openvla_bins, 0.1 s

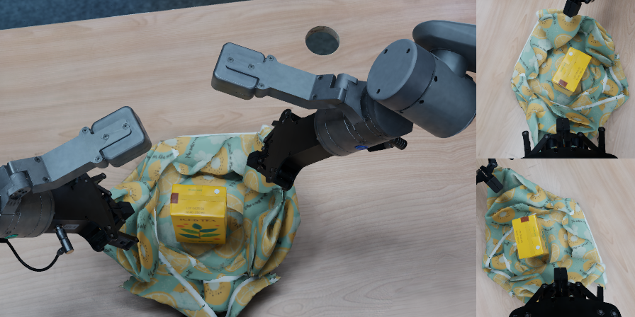R 23 3 866, -55 24 80, 23 -88 42, 0. L -131 60 855, 50 8 86, 48 80 -35, 0. Camera 941, 0 -40 -92

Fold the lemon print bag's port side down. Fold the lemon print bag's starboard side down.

128 129 128 130 127 125 0 129 126 129 128 130 130 0
